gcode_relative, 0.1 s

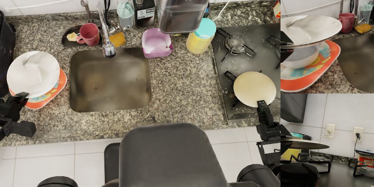R 298 -454 110, 99 9 7, 8 -12 -99, 3. L 387 472 136, 78 -24 -57, -54 18 -82, 4. Camera 96 39 957, 31 -2 -95, -7 -100 0

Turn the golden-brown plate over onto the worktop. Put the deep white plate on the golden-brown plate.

T1 G91 G1 X2.3 Y0.0 Z10.0 A-7.1 B0.9 C0.7 S0.0
T2 G91 G1 X-4.1 Y-26.5 Z-0.7 A0.1 B0.3 C-2.8 S0.0
